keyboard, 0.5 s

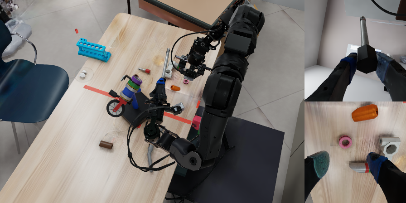R 161 1148 915, -18 98 4, -94 -19 30, 45. L 34 954 729, 18 -28 94, 6 96 27, 21. Camera 1240, 0 83 56, 100 0 0

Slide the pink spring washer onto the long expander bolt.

R> d2 f31 w18 i11 e5 l14 L> a1 x21
